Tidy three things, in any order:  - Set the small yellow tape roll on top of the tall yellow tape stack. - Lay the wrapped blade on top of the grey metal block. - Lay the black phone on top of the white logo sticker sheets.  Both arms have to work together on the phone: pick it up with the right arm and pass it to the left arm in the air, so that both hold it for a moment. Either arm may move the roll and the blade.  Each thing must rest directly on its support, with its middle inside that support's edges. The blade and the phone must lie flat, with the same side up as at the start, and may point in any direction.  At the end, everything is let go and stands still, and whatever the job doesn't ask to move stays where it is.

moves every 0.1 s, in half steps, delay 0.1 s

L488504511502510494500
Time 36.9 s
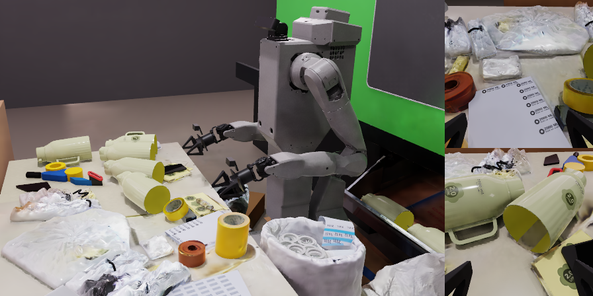C520 R458686755412536470469502595089e610675800 L497685637411535470468500595090e645676694

R499506504 L475506523504520489500
R499506504 L462506529503528484493
R501504503 L453504530503532484493
R501504503 L452506534504534482492
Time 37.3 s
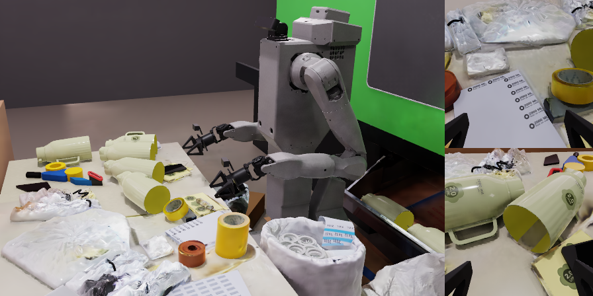C520 R458685755412536470469502595089e610675800 L491687642412545486484498599082e641678684

R501504503 L453508532505534480500
L453508532505534480494
L453506530504534482500
L454506528502534482493
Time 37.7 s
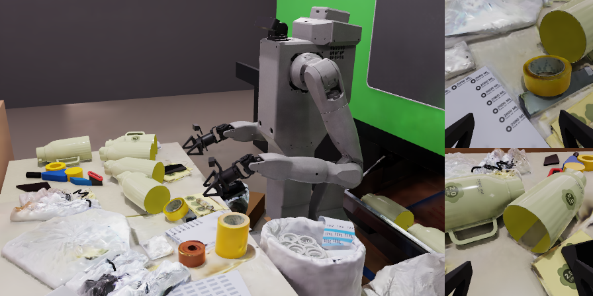C520 R458685755412536470469502595089e610675800 L483689649417556506504494600075e632680669

L454508528502534482500e434490387
L453508526504534482493e427484387
L454506522504534482500
L453506519502532482494
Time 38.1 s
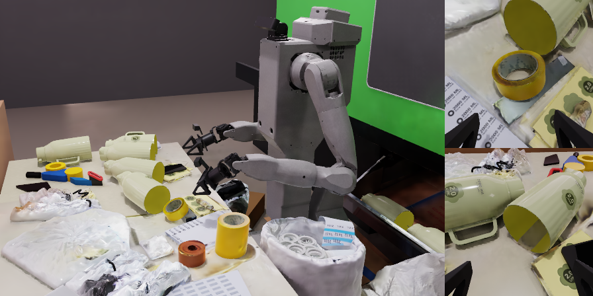C520 R458685755412536470469502595089e610675800 L474692657431566530529487595065e618677647

L452504523502532482500
L452506528505534480493e403432362
L453510524504538478500e392420362
L450512516502540475494e376416378
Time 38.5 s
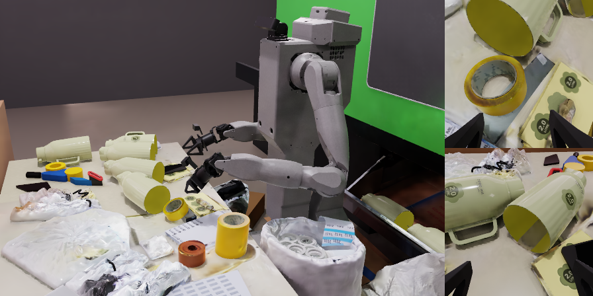C520 R458685755412536470469502595089e610675800 L467694664445571544544480587056e604671631

L446510521504544472500e360414393
L456506516504536478500e386426415
L457510513504540476500e377420422
L458510511505540474500e373416432
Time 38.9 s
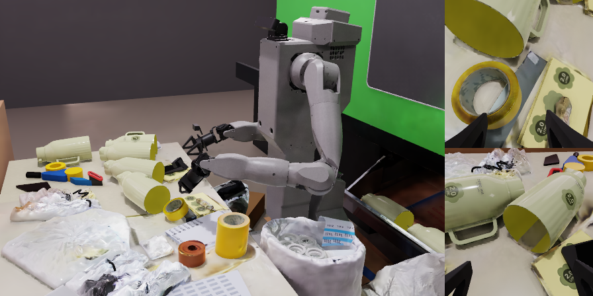C520 R458685755412536470469502595089e610675800 L463696667458574552554474580052e592664621

L461508501504534478500e389424442
L466510499504534478500e392424451
L473512497503534480500e400428460
L479512495504532482500e409434468
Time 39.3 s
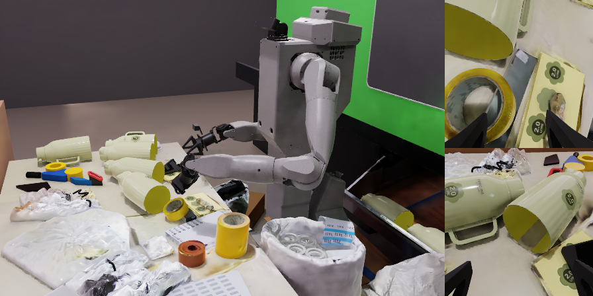C520 R458685755412536470469502595089e610675800 L459699671477576561564465568052e577655614

L482508491503524486500e428446477
L487508489502524488500e436452484
L489506490502522488500
L491508490501520490500
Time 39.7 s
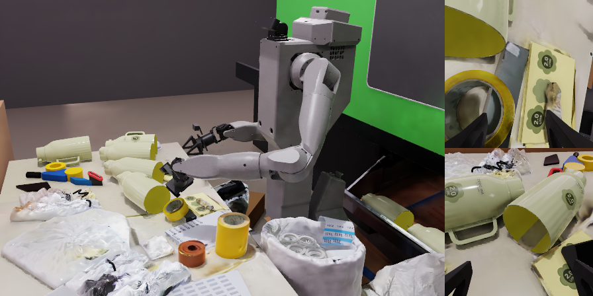C520 R458685755412536470469502595089e610675800 L458702669495576565570456556052e566647611

L494504500502514494500
L498502506501508498500
hold
L505504504
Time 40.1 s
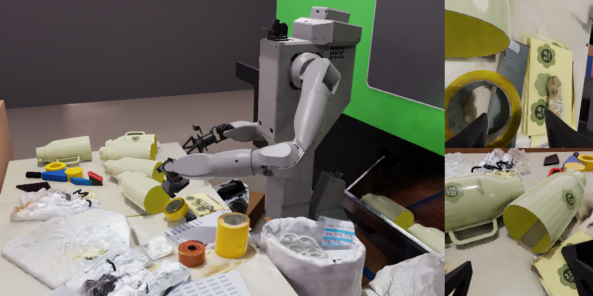C520 R458685755412536470469502595089e610675800 L455700668500576565572455552052e561644611

L507506505
L507506505
L505504504
L503504503
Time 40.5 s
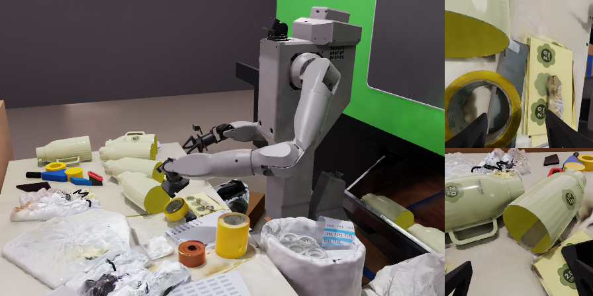C520 R458685755412536470469502595089e610675800 L456701669500576565573455552052e560644611

L504502501
hold
hold
hold
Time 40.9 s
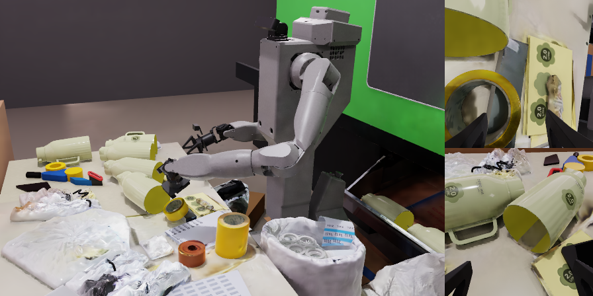C520 R458685755412536470469502595089e610675800 L456701669501576565573455552052e561645611

hold
L504520508
L507536515
L510538519
L511536517498500499500
L507528511
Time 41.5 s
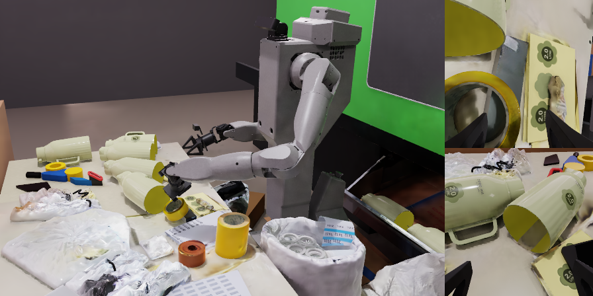C520 R458685755412536470469502595089e610675800 L458708672502576565573454551052e561646613

L504522508
L502516507498500499500e496496499
L502516505e495494496
L503512503
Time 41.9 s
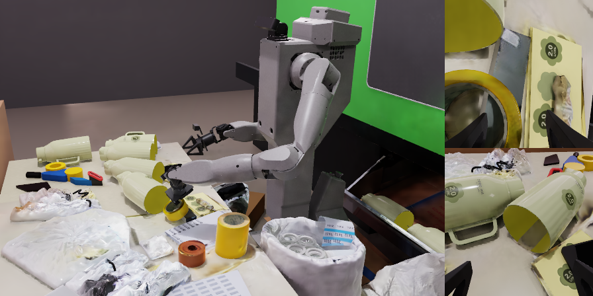C520 R458685755412536470469502595089e610675800 L461713674503576564573454551052e562648613

L497506497
L500508500
L500510500
L500506500500498500460
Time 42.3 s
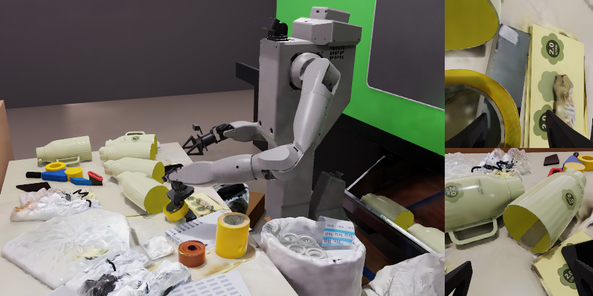C520 R458685755412536470469502595089e610675800 L460714674502577564573455552052e562648613

L499502497500498500460
L500500500500500500462
L502500501500500500483e498492495
L500500500500500500484
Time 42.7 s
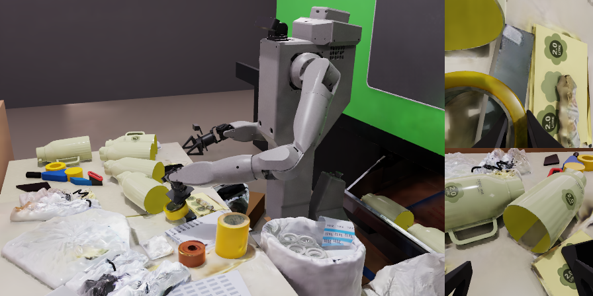C520 R458685755412536470469502595089e610675800 L460714674501577564573456552018e562648613

L502500501503500499484
L500500500500500500484
hold
hold
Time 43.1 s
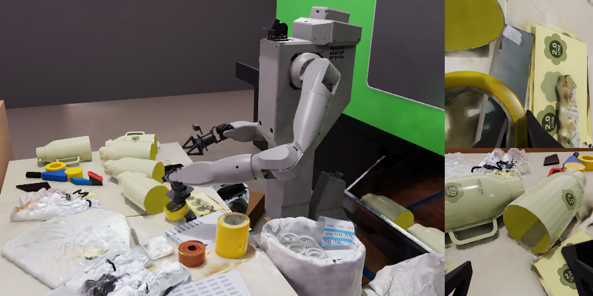C520 R458685755412536470469502595089e610675800 L460714674501577564573456552018e562646612

L501466496
L506432496
L525414473499496502490
L530406451497492508490
L539428437493486508490
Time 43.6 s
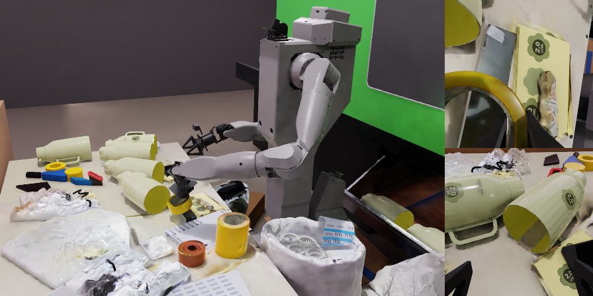C520 R458685755412536470469502595089e610675800 L464701671499577564572456553018e568643607

L548458436489484507490
L554474449490486505490e575468450
L558478457492486504490e574464454
L551466452492486506490
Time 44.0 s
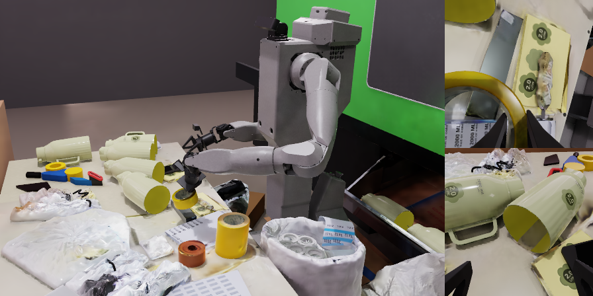C520 R458685755412536470469502595089e610675800 L474696661490581558567462564018e582638597

L541456444490484509490
L543460443491484507490
L552470450492486506490e572450464
L555476452490486505490e570442463
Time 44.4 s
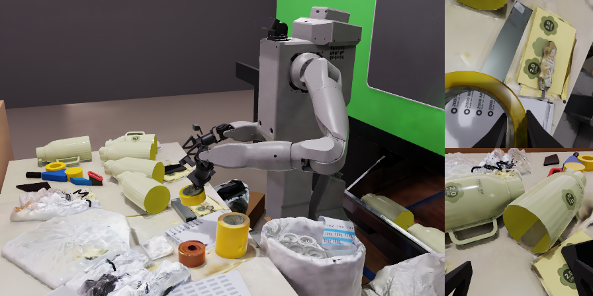C520 R458685755412536470469502595089e610675800 L481687650478583551561471573017e596631591

L555472447490486505490
L544464441490486509490
L545470444490486509490
L553482447489486507490
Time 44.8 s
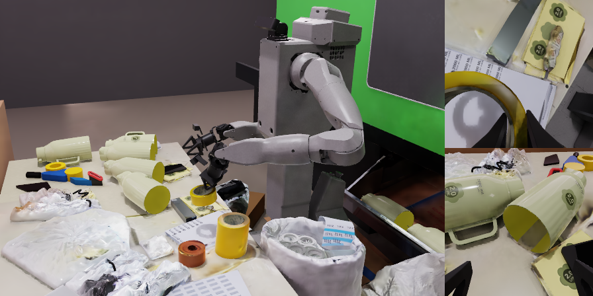C520 R458685755412536470469502595089e610675800 L489683641471585545556477580017e608622586

L557488446490484505490e567420477
L557494446492484506490e565414478
L553488440491486507490
L543482432488486511490
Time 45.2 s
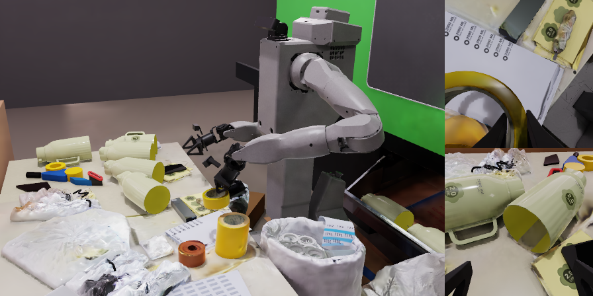C520 R458685755412536470469502595089e610675800 L501682631463586536547484587017e622607582

L548492436488484509490
L534498465492490504490
L533502472493492502490
L526502473494492506490
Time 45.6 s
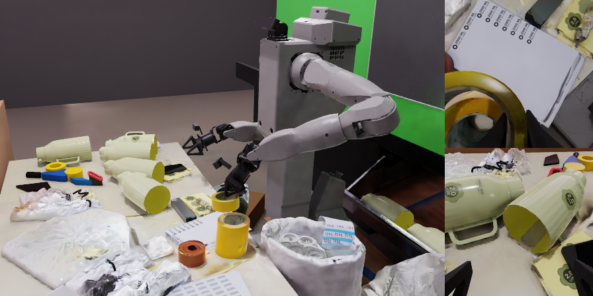C520 R458685755412536470469502595089e610675800 L508682622458586527539491591017e630594581

L521494476495492507490
L521502469492490504490
L514506477492490506490
L511506487494492506490
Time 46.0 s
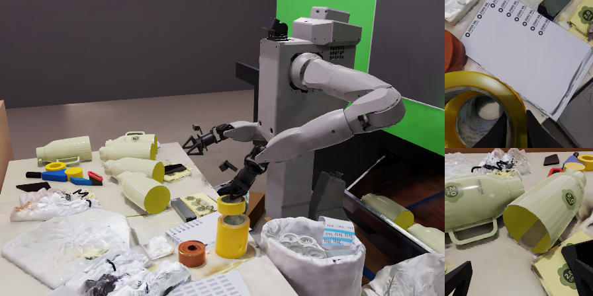C520 R458685755412536470469502595089e610675800 L512682617453586521534495594017e633589581

L510502491497496503490
L508504490497496503490
L503504491496494505490
L503504491496492505490
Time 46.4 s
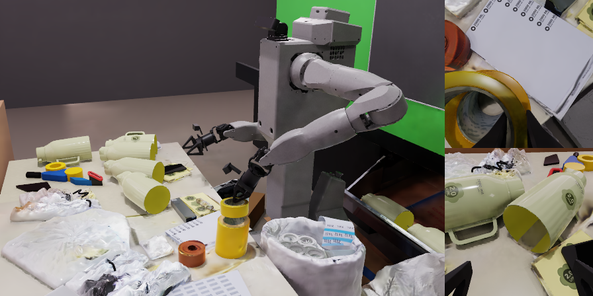C520 R458685755412536470469502595089e610675800 L515685615450585517530499595017e634587581

L505504493496492505490
L502502494494494504490
hold
L497496501
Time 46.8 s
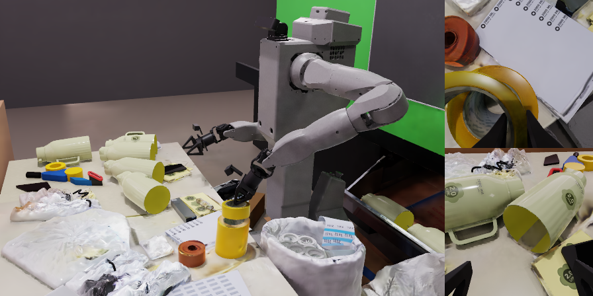C520 R458685755412536470469502595089e610675800 L516686614448585513526501597017e635586581

L496494501
L494494498
L496496499
L498496499
L498496499
hold
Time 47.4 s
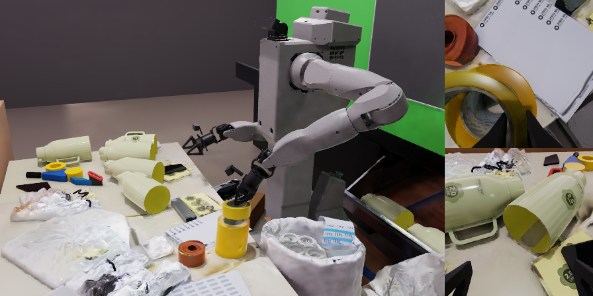C520 R458685755412536470469502595089e610675800 L516686614448585513526501596017e635586581

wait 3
L492514504504500499490
L489524507506500500490
L490526509506500500490
L493524508506500500490
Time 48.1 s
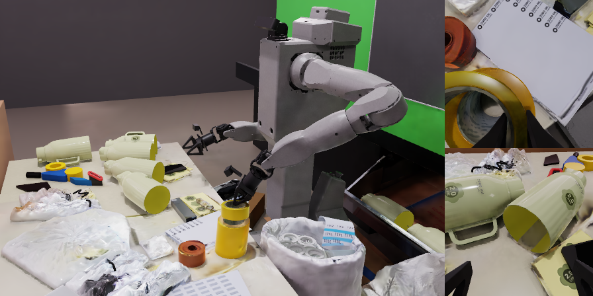C520 R458685755412536470469502595089e610675800 L514688615447584515526499597017e634589581

L495522507506502500490
L495520502
L497518501503500499490
L499518504
